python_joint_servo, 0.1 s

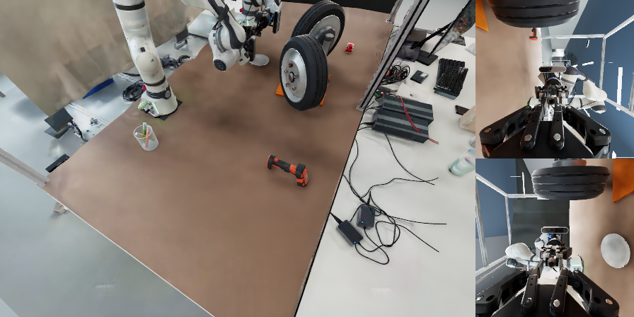R joints 53 5 -10 -148 129 106 -69, 281 -6 263, -3 100 0, 0 0 -100, 40. L joints 1 6 -46 -151 -131 111 74, 282 18 262, 3 -100 1, 0 1 100, 20. Camera 853 -1130 863, -29 48 -83, 87 50 -2
right.servo_j([0.922, 0.095, -0.180, -2.588, 2.251, 1.852, -1.213])
right.gripper.move(0.040)
left.servo_j([0.019, 0.103, -0.804, -2.629, -2.285, 1.939, 1.292])
left.gripper.move(0.020)

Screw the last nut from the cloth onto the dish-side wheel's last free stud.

right.servo_j([0.910, 0.080, -0.198, -2.613, 2.225, 1.837, -1.213])
left.servo_j([0.026, 0.095, -0.801, -2.647, -2.281, 1.926, 1.285])
left.gripper.move(0.000)
